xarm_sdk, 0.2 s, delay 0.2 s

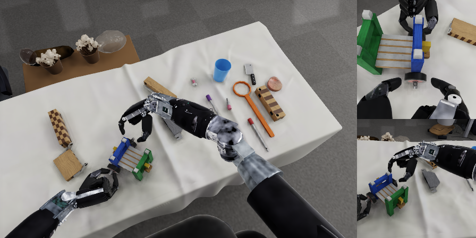R 453 19 58, -39 55 -74, 74 66 10, 48, tips 28 6 146, 17 76 143, 2 26 75, -14 30 76, -32 34 79. L 371 118 22, 61 -72 -34, -77 -64 -3, 14, tips -15 30 138, -5 68 135, 6 33 70, 22 35 69, 39 39 69. Camera 125 -7 764, 41 -18 -89, -39 -92 1
right.set_servo_cartesian([453.4, 18.9, 58.3, 172.3, -41.5, 136.8])
right.set_gripper_position(416)
right.move_thumb(27.9, 5.9, 145.6)
right.move_index(17.0, 75.6, 142.6)
right.move_middle(1.8, 26.4, 74.6)
right.move_ring(-14.4, 29.7, 76.1)
right.move_little(-31.7, 33.5, 78.7)
left.set_servo_cartesian([371.3, 117.5, 22.1, -175.5, -70.0, -54.6])
left.set_gripper_position(109)
left.move_thumb(-15.3, 30.1, 138.4)
left.move_index(-5.0, 67.5, 134.6)
left.move_middle(5.7, 33.0, 69.5)
left.move_ring(22.1, 34.6, 68.6)
left.move_little(38.7, 38.8, 69.5)

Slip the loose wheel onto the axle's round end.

right.set_servo_cartesian([453.4, 19.2, 58.1, 172.3, -41.5, 136.8])
right.set_gripper_position(477)
right.move_thumb(28.0, 6.3, 145.6)
right.move_index(16.9, 74.8, 142.5)
left.set_servo_cartesian([371.3, 116.8, 22.3, -175.6, -70.2, -54.6])
left.set_gripper_position(210)
left.move_thumb(-15.3, 27.7, 139.1)
left.move_index(-5.1, 69.6, 135.3)
